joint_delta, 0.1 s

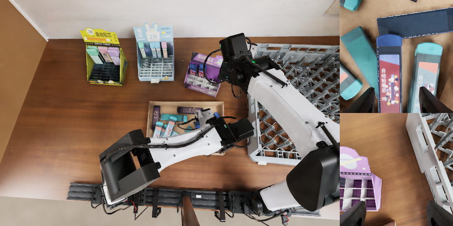R joints 20 100 82 -42 24 33, 426 -163 184, 57 -21 -79, -33 -94 1, 60. L joints -64 114 81 -52 -20 -81, 225 -68 63, 34 9 -94, 32 -95 3, 40. Camera 40 10 750, 37 9 -93, 5 -100 -7

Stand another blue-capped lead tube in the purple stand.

R500500500500500500501 L515503467530508519499
